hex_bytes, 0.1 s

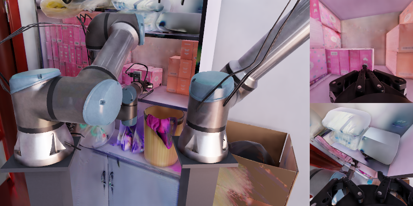R 58 -77 952, -7 85 52, 100 3 9, 88. L -37 330 1233, 24 6 97, 97 0 -24, 0. Camera 373, 2 35 94, 100 -5 0

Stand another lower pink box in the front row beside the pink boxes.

800800800800800800000800800800800800800FFF
